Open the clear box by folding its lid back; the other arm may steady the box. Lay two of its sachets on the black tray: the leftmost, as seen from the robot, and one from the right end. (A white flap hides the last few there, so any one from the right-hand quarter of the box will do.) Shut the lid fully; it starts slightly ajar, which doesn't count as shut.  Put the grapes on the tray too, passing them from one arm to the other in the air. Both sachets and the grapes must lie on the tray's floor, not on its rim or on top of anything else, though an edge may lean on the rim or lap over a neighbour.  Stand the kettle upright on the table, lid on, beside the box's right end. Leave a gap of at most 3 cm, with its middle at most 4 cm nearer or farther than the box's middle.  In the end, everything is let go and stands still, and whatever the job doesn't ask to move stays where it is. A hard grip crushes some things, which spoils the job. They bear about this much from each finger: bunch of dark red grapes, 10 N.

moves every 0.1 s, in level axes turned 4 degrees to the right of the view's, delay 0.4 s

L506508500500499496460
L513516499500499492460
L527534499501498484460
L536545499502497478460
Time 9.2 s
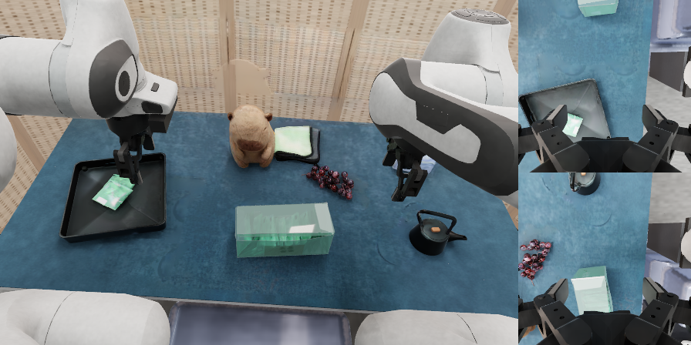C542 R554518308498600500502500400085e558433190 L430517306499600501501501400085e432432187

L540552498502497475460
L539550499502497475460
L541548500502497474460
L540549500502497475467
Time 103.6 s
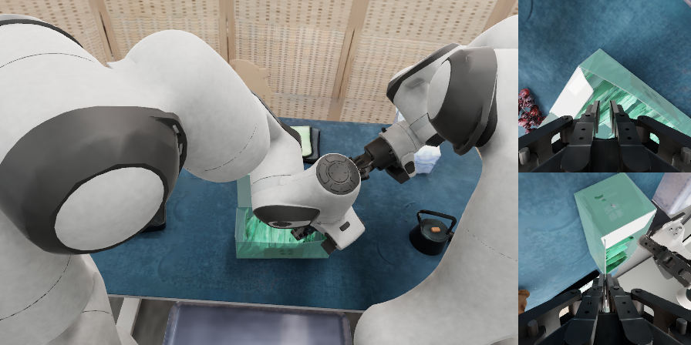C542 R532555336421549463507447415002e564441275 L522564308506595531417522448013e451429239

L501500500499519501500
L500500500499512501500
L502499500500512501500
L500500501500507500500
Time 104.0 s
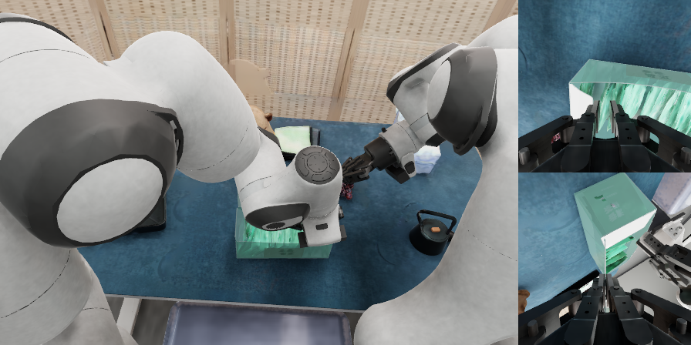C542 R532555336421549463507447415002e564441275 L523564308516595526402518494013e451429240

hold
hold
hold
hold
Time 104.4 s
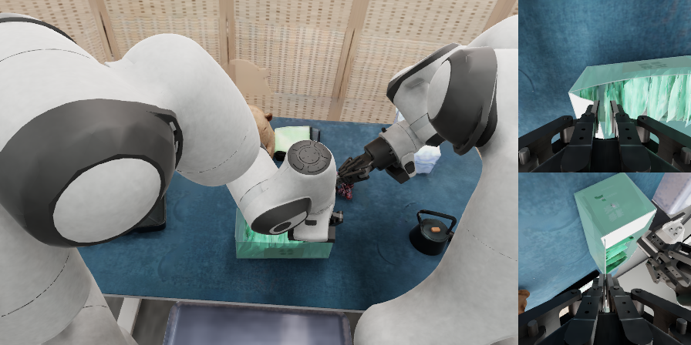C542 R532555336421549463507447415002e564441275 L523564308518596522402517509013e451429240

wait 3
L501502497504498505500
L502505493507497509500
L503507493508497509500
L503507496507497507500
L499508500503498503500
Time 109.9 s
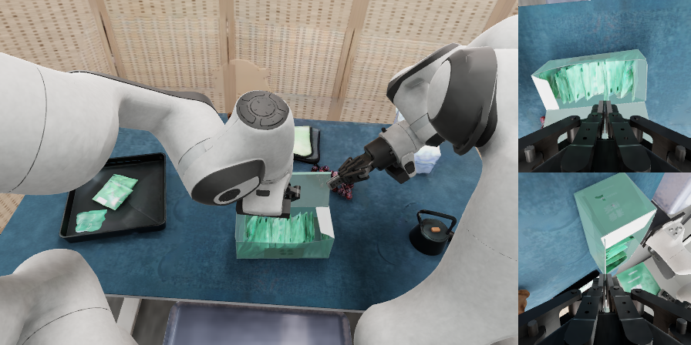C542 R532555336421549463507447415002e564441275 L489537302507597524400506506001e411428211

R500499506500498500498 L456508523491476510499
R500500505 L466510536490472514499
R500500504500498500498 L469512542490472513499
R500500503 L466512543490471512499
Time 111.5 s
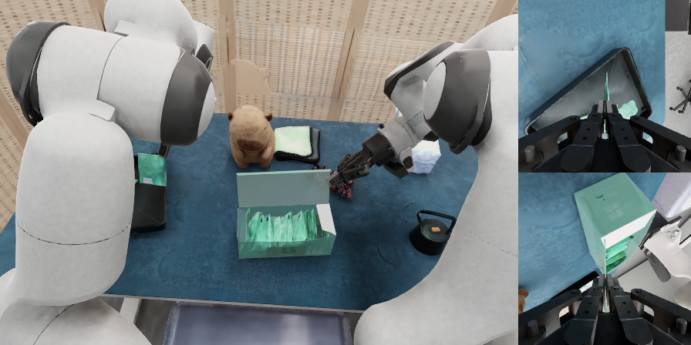C542 R532555338422549460510448415002e564443277 L419555354473581448489443418001e447450278

L491520512491491502499
L493527509491498499499
L501522502492500499499
L505519500493500499499
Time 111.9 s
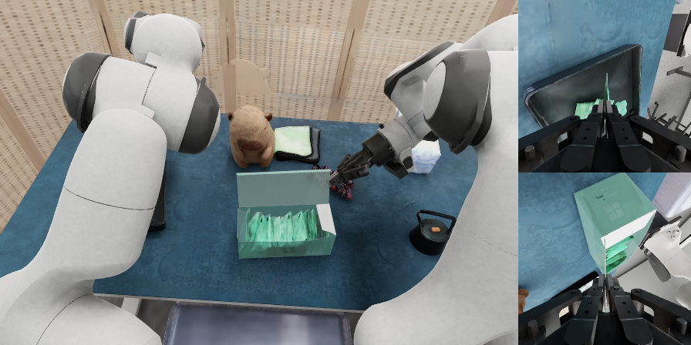C542 R532555338422549460510448415002e564443277 L413559362479573435513436424001e444471294

L502518498494500498499
L500515499496500498499
L502503500
L503496501
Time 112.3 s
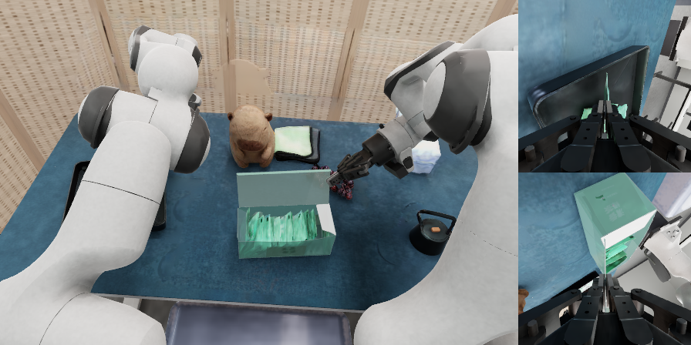C542 R532555338422549460510448415002e564443277 L412570363482565426513427433001e438491302

L502496500
L501497500
L501498500
L501498500
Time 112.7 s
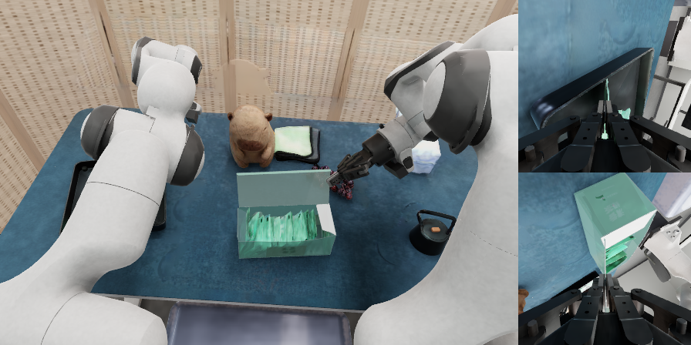C542 R532555338422549460510448415002e564443277 L411575363483562424511424436001e435499303

L501498500
hold
hold
hold
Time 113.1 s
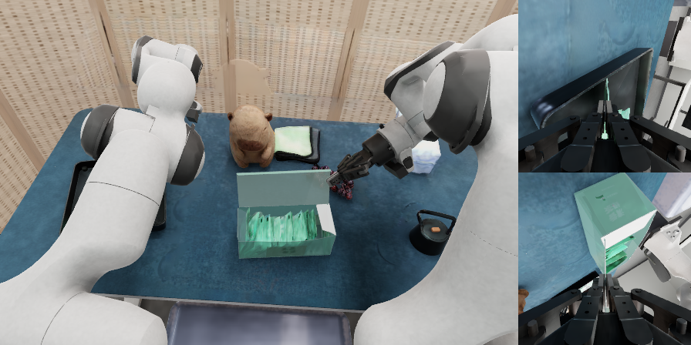C542 R532555338422549460510448415002e564443277 L411574363483562424511424436001e435499303

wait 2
R500500500500500500530 L500500500500500500518
R500500500500500500530 L500500500500500500518
R507494504500500500527 L505495506500500500516
R513486508500500501518 L509490512500500500506
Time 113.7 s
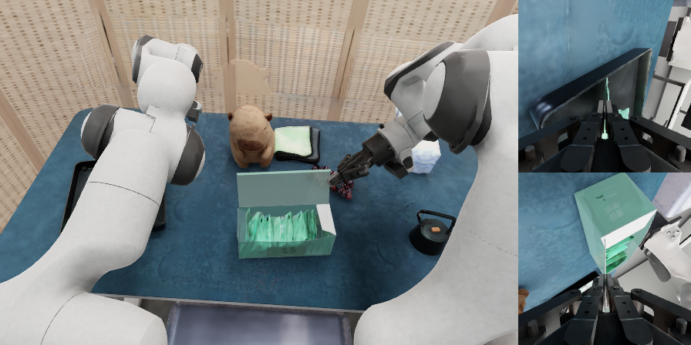C542 R532555338422549460510448415002e564443277 L412574363483562424512424436001e435499303

R525483516501501499540 L512489511503500500480
R517490511501502499540 L511491503505499499480
R505496504500501500540 L513492491507499499484e536410490
R508495508500501499540 L521488486511499498494e551371478
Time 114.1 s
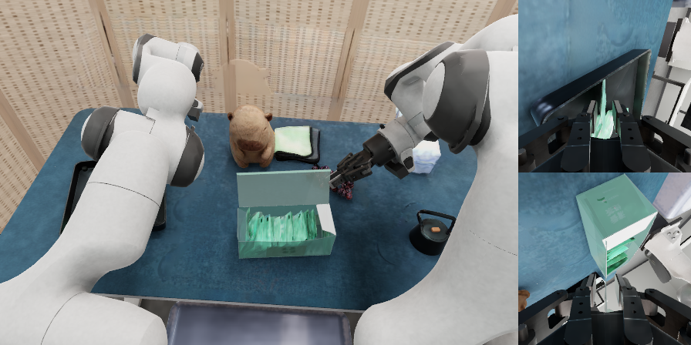C542 R535554340423549461510448415032e564443277 L414572365482562424512425435019e433504303

R510494511501501499534 L524489484513501497500e567337473
R513507520508508490524 L537481478520501497500e592294456
R503512511507507491515 L538483475521502498500e605288450
R499519516512510487506 L549479467530502497499e615262425
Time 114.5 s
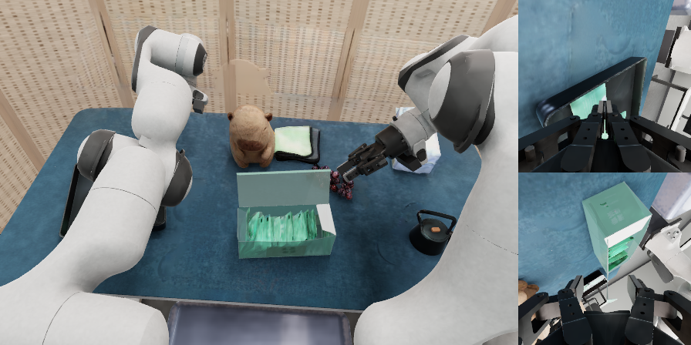C542 R540552343423552463508449414060e566443277 L417569366486566426514427433001e426515303

R500509511507507493500 L546480466531501496499e616263423
R505522519512511487500 L567467457541500495499e617232394
R503530524515514483500 L589452447551499493499e614206364
R503537530519517478500 L603442437561499493499e606188334
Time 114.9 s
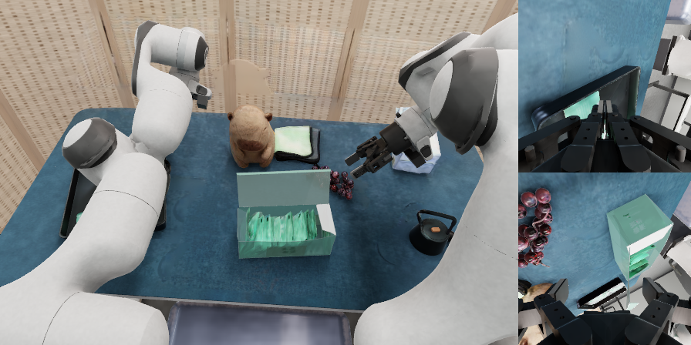C542 R544556350428565476493459409084e564441274 L421566365487567427514428432001e420513302

R497534523516514482500 L596444429571499493499e592185303
R502522519511510488500 L585459425582498490499e572194277
R502514513507507493500 L581469421592497487499e550206254
R501503506503503498500 L585480421592498486499e548224257
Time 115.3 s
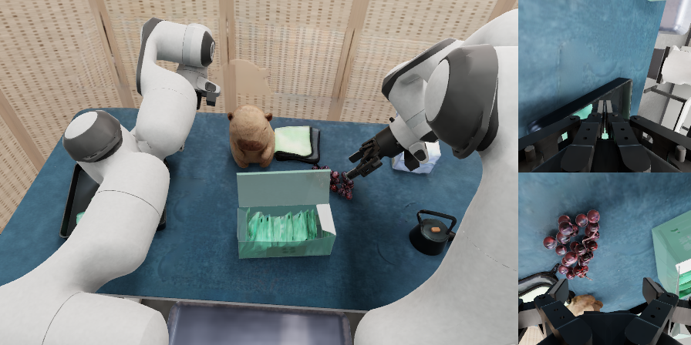C542 R546568360445583505468484407084e560439272 L438556364489567427515428432001e422506303

R499499502 L592488420591498485499e546240261
R498498500 L595502424589499483499e545259272
R500497501 L595514429587499480499e540278284
R500497501 L586521435584499477499e529292295
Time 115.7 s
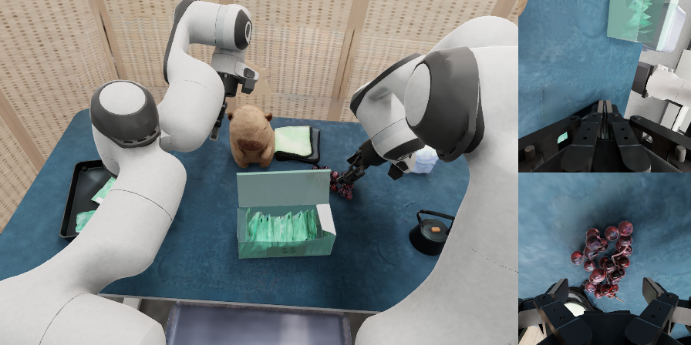C542 R548576366458589520457501410084e556439273 L460545362486570430518432429001e433489301

R499498500 L577525439581499474499e518306306
L555524442576499472499e499314316
L522520447570500470499e475319328
L484514458564498465499e449320339
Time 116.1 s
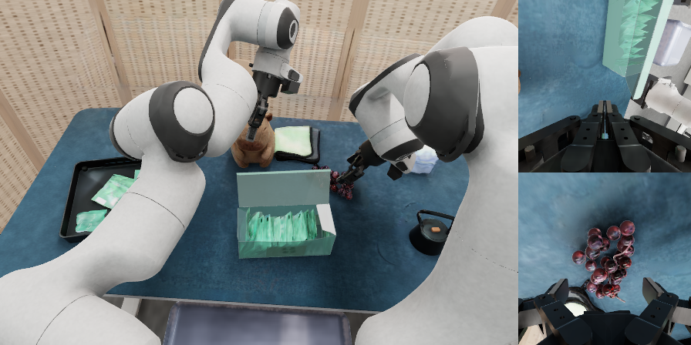C542 R547575366458588520457500410084e556439273 L486543359477576439521442421001e451480296

L480513458563499464499e446320340
L478510454562500466499e449319339
L477510456562500466499e448319339
L476510456562500466499e447319340
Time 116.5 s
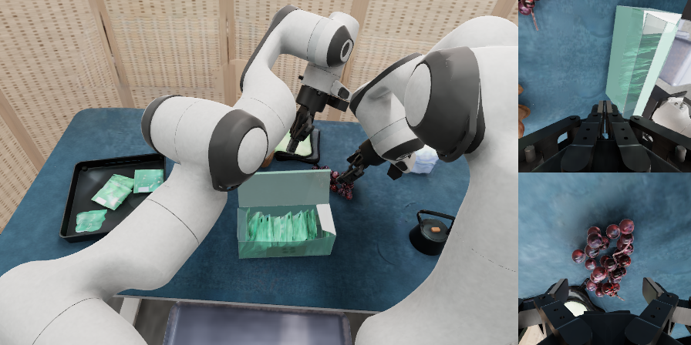C542 R547575366457588520457500410084e556439272 L507547356472581449521453414001e466478291

L476510456562500466499e447319340
L476510456562500466499e447319340
L477510456562500466499e448319339
L477510456562500466499e448319339
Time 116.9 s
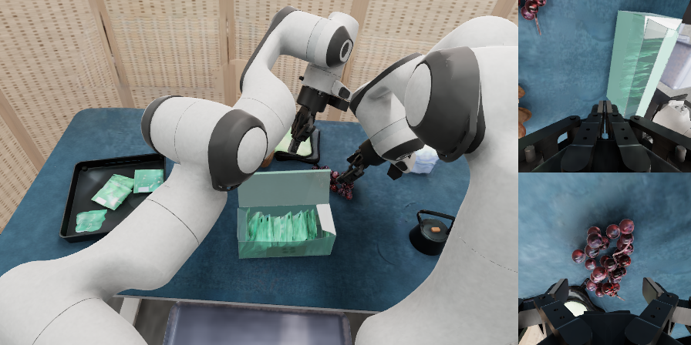C542 R547575366457588520457500410084e556439272 L508547356472581449521453414001e466478291

L477510456562500466499e448319339
L477510456562500466499e447319339
L477510456562500466499e447319340
L477510456562500466499e447319340
L477510456562500466499e447319340
L477510456562500466499e447319340
L477510456562500466499e447319340
L477510456562500466499e447319340
L477510456562500466499e447319340
L476510456562500466499e447319340
L477510456562500466499e447319340
L476510456562500466499e447319340
L477510456562500466499e447319340
L476510456562500466499e447319340
L476510456562500466499e447319340
L476510456562500466499e447319340
L501499501500500500499e500500500
L504495503502501499499e500499500
L508489506504501498499e501498499
L512483508506502498499e501496498
L514478511507502497499e502498498
L516475513509502496499e502498498
L517471515509502495499e502497498
L516467515509502494499e503498498
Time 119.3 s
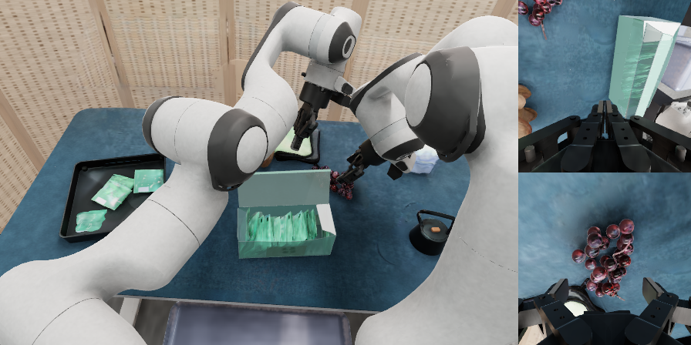C542 R547575366457588520457500410084e556439272 L511543358473584453519457412001e466477290

L515466515510501494499e505501498
L512466515510500494499e503498498
L508466515509499494499e506501497
L504469514507498495499e513507496
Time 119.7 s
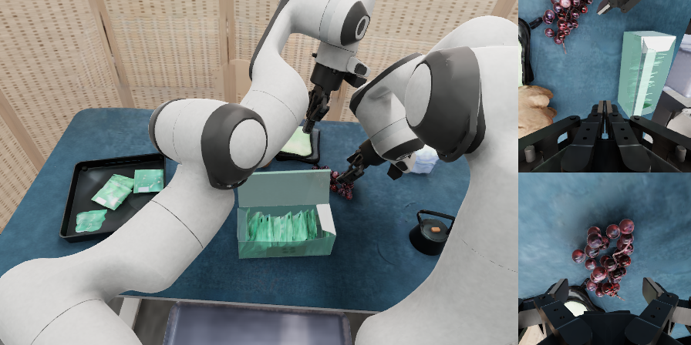C542 R547575366457588520457500410084e556439272 L518531364479591466513468406001e467476289

L501475513506497495499e517509494
L498480509504497496499e517506493
L495485507502497496499e513503493
L490494506500496497499e511504494
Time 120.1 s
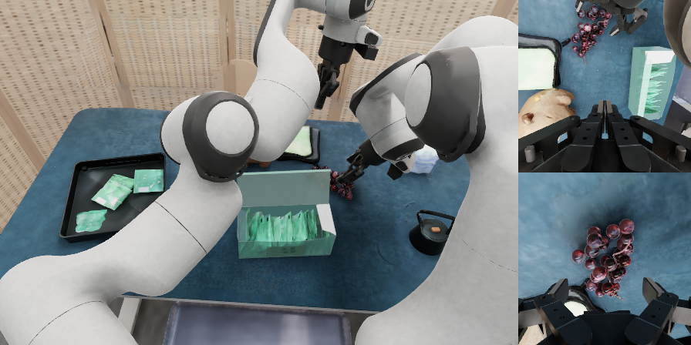C542 R547575366457588520457500410084e556439272 L521516371487597478512480403001e468475288

L487506504498496498499e514505493
L487512499497497500499e519503488
L490517491495498502499e522501485
L487525487493499503499e521503485
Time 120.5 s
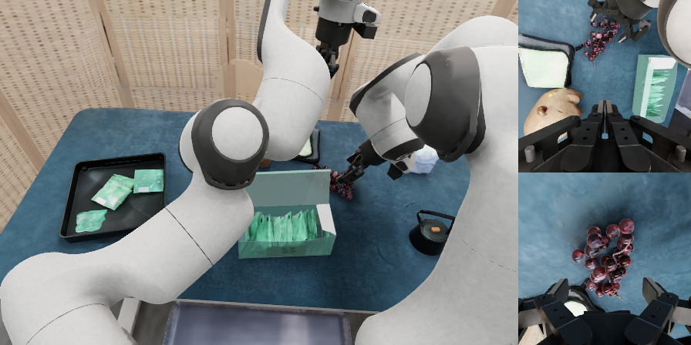C542 R547575366457588520457500410084e556439272 L519510374494598481517482403001e474478286

L487530487492500503499e518504487
L490529484493500504499e516503488
L494528481493502505499e515502487
L495529479492503505499e515502487
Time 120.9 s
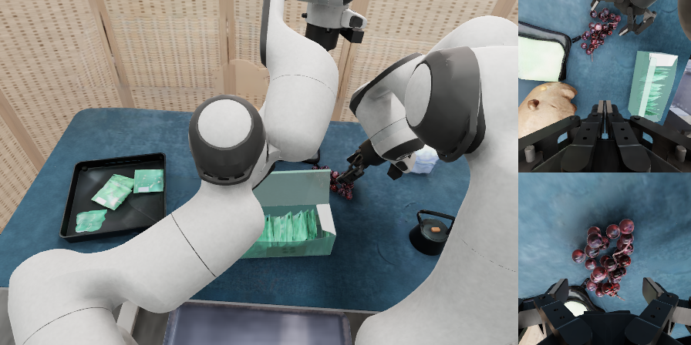C542 R547575366457588520457500410084e556439272 L513518372492596473521476405001e479480283

L495528479492503505499e511501490
L495523481493504505499e510500490
L497519482495504505499e510499490
L499515485496504504499e508499491
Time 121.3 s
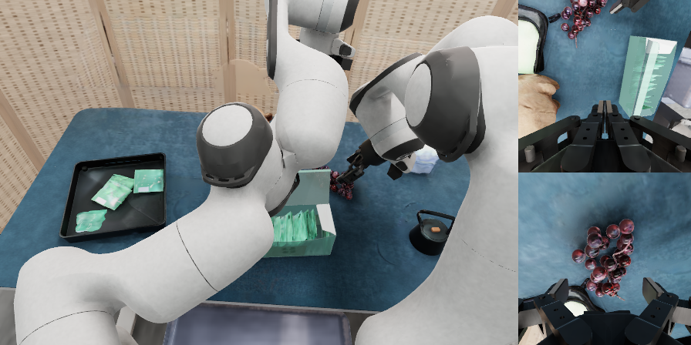C542 R547575366457588520457500410084e556439272 L509531364485591462522465409001e486482279

L499511489497503502499e505499494
L499505495e502499497
Le500498499
L502497500
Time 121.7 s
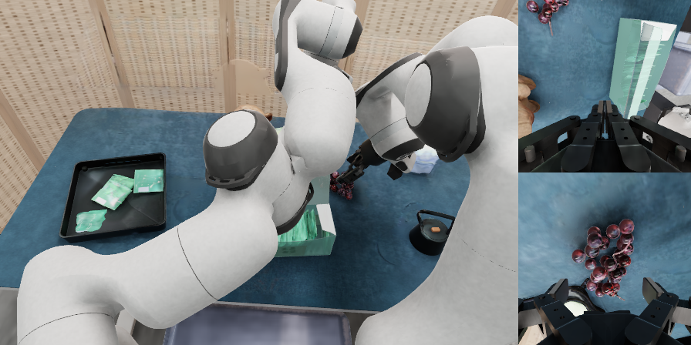C542 R547575366457588520457500410084e556439272 L507541356476586454521458411001e489484275

L502498500
L502499501
L502499501
L501498500
